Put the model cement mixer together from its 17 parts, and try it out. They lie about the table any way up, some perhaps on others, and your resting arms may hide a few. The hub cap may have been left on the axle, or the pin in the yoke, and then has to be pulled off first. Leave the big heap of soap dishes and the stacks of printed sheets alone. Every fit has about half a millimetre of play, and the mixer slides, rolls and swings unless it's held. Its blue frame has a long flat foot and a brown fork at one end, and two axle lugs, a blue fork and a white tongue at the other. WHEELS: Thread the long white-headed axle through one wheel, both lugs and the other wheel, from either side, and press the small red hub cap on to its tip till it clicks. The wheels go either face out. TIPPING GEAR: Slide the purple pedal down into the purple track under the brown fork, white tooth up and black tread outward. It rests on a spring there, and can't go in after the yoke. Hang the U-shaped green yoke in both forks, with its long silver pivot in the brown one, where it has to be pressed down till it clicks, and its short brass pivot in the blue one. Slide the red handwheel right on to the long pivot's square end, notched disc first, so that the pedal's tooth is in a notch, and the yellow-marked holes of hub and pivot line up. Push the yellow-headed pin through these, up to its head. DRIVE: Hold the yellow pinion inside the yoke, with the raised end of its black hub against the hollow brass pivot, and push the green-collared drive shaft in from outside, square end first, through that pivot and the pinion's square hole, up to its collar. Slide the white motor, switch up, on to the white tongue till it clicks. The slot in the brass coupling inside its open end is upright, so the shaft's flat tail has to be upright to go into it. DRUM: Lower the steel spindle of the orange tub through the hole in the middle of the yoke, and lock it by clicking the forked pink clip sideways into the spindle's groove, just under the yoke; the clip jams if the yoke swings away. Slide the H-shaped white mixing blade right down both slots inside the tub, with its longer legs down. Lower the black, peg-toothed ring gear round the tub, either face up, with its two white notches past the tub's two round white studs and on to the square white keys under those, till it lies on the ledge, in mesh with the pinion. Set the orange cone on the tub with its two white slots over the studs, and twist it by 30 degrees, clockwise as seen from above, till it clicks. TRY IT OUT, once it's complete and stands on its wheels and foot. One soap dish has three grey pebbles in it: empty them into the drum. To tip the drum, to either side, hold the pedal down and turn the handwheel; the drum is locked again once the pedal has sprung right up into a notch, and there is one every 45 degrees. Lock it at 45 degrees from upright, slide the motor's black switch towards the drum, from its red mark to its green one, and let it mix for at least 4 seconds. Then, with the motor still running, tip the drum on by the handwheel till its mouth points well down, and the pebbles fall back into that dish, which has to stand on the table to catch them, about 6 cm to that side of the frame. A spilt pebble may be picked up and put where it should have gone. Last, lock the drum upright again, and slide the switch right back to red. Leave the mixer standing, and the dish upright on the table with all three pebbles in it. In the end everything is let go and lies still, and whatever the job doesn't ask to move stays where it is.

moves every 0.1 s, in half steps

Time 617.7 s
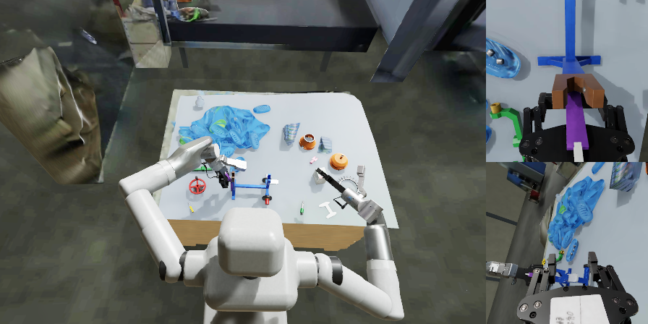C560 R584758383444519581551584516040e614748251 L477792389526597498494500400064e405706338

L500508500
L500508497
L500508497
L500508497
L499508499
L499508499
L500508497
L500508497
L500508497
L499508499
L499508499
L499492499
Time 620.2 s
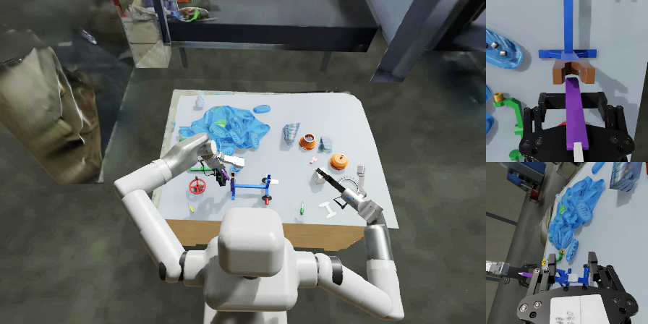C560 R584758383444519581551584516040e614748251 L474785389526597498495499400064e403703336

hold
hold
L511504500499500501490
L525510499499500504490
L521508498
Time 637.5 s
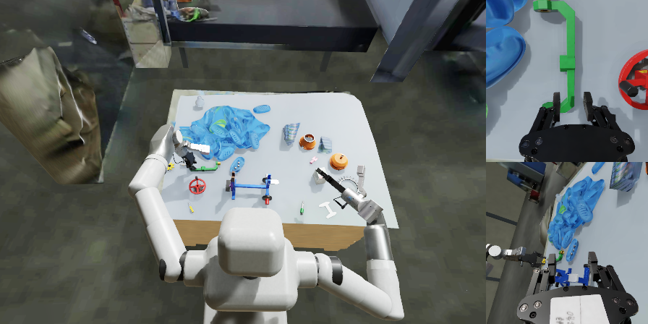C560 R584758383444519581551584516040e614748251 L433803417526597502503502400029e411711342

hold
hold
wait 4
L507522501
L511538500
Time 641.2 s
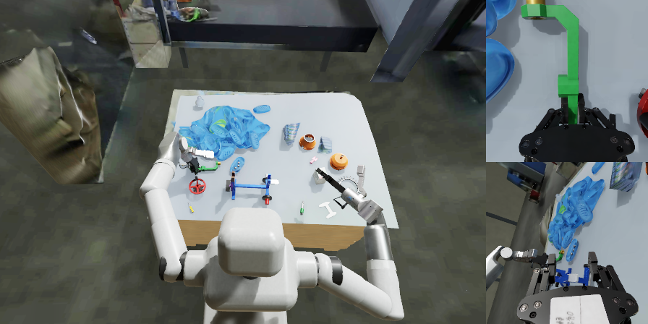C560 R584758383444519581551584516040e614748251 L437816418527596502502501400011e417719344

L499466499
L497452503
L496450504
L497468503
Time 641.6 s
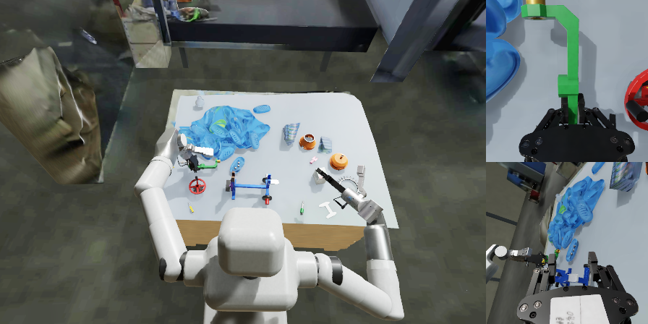C560 R584758383444519581551584516040e614748251 L437809417527596502502501400011e414715343

L499486501
L499496499
L497496500
L497496503
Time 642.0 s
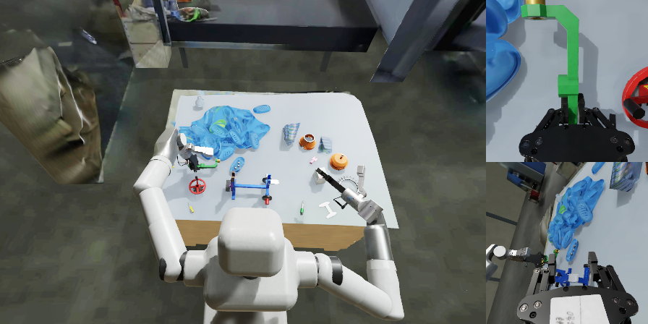C560 R584758383444519581551584516040e614748251 L437808417527596502502501400011e413714343

L497496503
L497498503
L497498503
L497498503
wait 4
L506486500514500500500
L510474498531500499500
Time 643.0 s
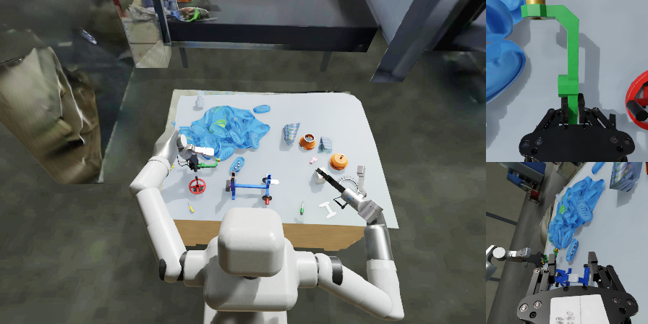C560 R584758383444519581551584516040e614748251 L437807418526596509503509400011e409711341

L521456487535502498500
L532450481535504498500
L547442479535504498500
L553438473535502498500
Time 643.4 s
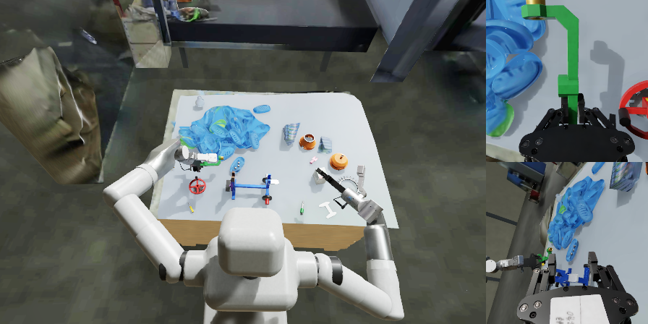C560 R584758383444519581551584516040e614748251 L444798415526590533502534406011e395703330

L564432470535504498500
L571430468535504498500
L578426467535504498500e466508460
L580428462535504498500e474514470
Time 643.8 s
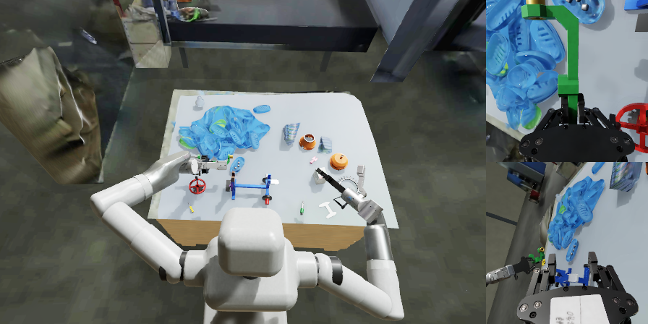C560 R584758383444519581551584516040e614748251 L457784410527579555500557418011e388701322

L585432462537504496500
L585438459535504498500
L578448461531504499500
L570458464527504498500
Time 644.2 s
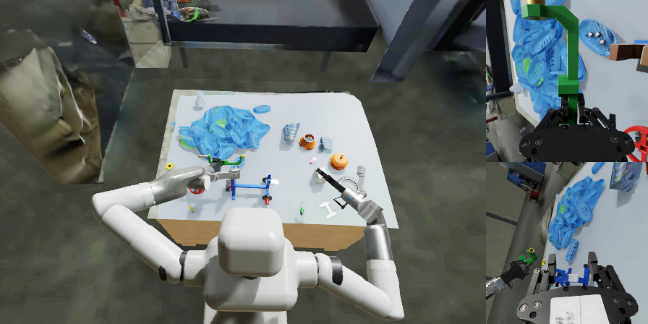C560 R584758383444519581551584516040e614748251 L472772404528563572500576434011e388703322

L561468470523504499500
L561472470524504498500
L567472470527504498500e524540530
L554484472520504499500
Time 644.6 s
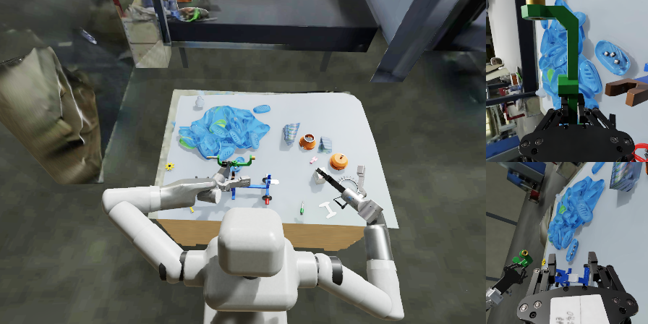C560 R584758383444519581551584516040e614748251 L483766399530549582499586449011e392709327

L557490471523504499500
L561488470531502499500
L570504464532506498500
L563518466532506498500
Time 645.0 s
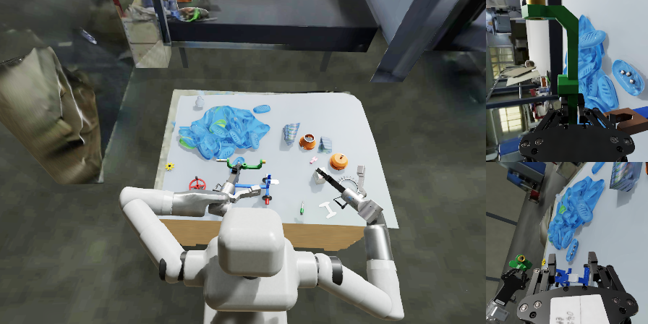C560 R584758383444519581551584516040e614748251 L494764394532528591499596471011e399721333

L546538475531502499500
L533548479525502499500
L521544484518502501500e531548505
L511536491513500501500e524528504
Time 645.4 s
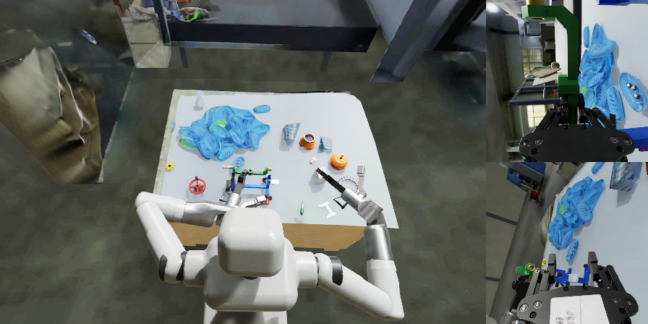C560 R584758383444519581551584516040e614748251 L500770391533511594500599489011e406735334

L507528496511500500500
L504526498508500500500
L503520497507502501500
L503516497507502501500
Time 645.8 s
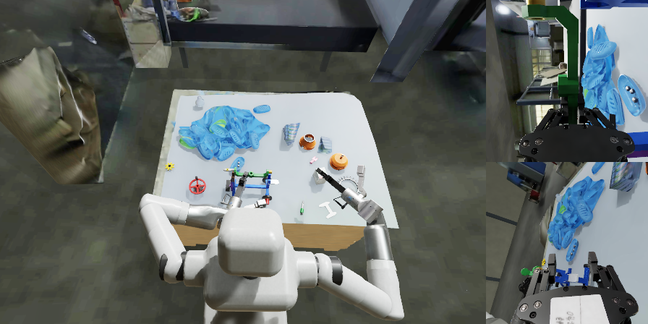C560 R584758383444519581551584516040e614748251 L501775391533505594499600495011e409739334

L501514499506500500500
L504514498506500500500
L504512498507500498500
L501508499
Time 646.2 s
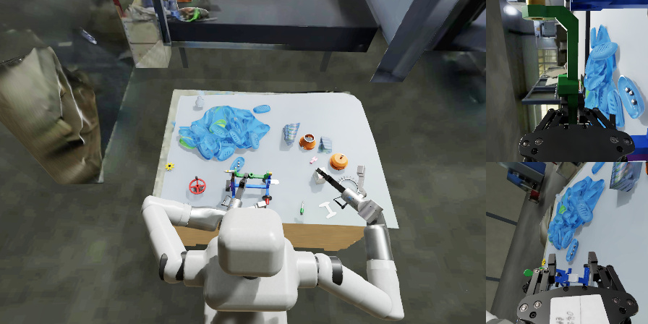C560 R584758383444519581551584516040e614748251 L501778390533501594500600499011e410742333

L501504499
hold
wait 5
L501506499501500501500
L503514497
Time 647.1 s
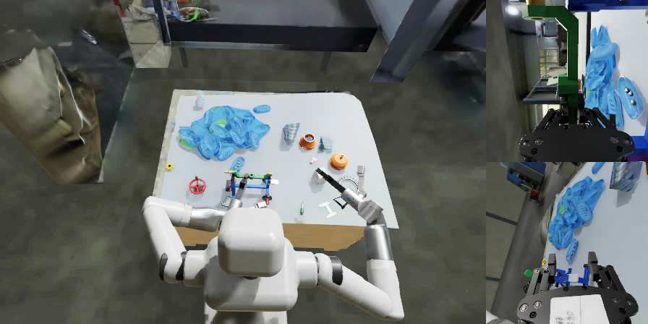C560 R584758383444519581551584516040e614748251 L502778390533500594500600500011e411743333

L501520499
L501518499
L500516500
L500516500e497520486
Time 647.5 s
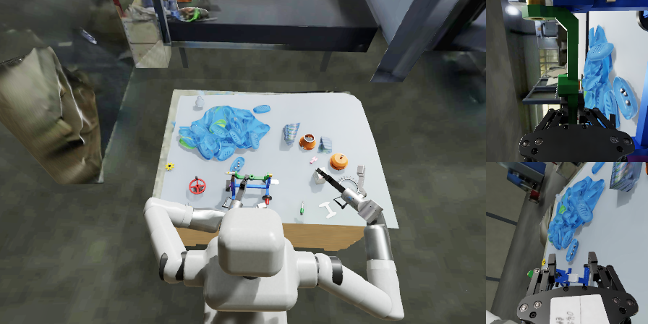C560 R584758383444519581551584516040e614748251 L502781390533500594499600500011e411744332

L496512499e492518485
L489512500
L492512500
L496514502
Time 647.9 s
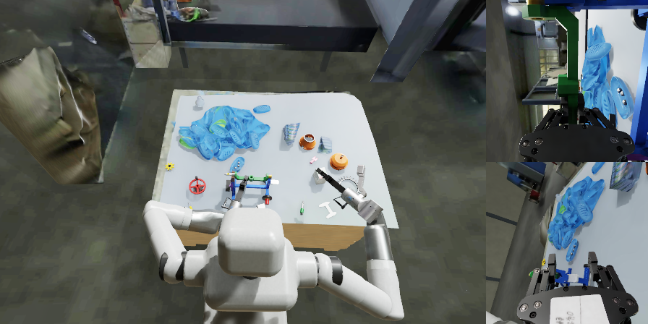C560 R584758383444519581551584516040e614748251 L501783390533500594499600500011e411747331

L497516500
L500518500
L500520500
L501518499
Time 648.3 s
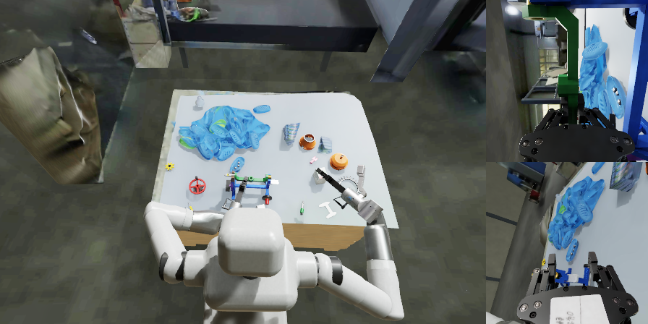C560 R584758383444519581551584516040e614748251 L501786390533500594499600500011e411748330

L501512499e498516487
L500512500e498516487
L496516499
L494520500
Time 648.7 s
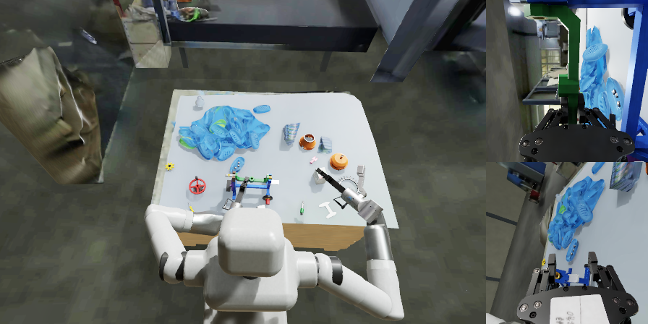C560 R584758383444519581551584516040e614748251 L502787390533499594500600501011e411750328

L496522499
L496522499
L496520499
L494518497
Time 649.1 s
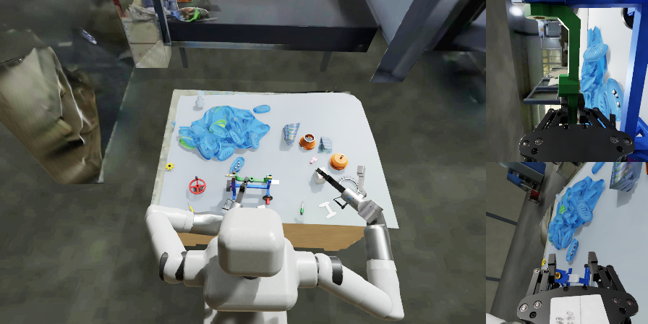C560 R584758383444519581551584516040e614748251 L502787390533498594500600502011e412751328

L494518497
L494518497
L494518497
L496518499
L496518499
L496514499
L497504500
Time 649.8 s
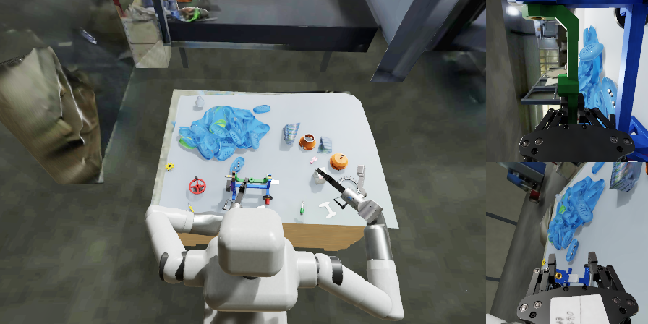C560 R584758383444519581551584516040e614748251 L502789390533500594500600500011e412751328

L497504500
L497504500
L497504500
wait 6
L497502497501500501514
L497502494501500501510
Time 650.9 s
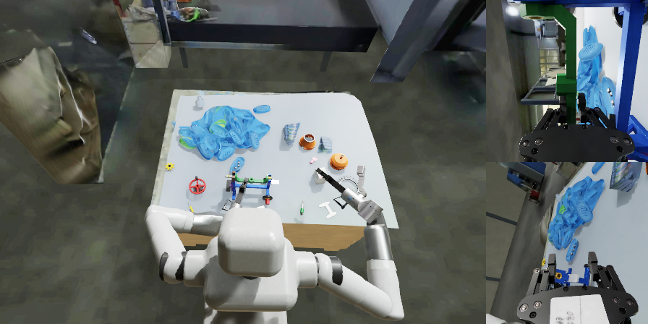C560 R584758383444519581551584516040e614748251 L501790390533500594499600500018e411751328

L498500496500500500506
L503494500
L503494500
L503494500
L503494500
L503494500
L504494501
L504494501
L503494500
L503494500
L504494501
L503494503
L501494501
L501494501
L503494503
L494494475
L484494450
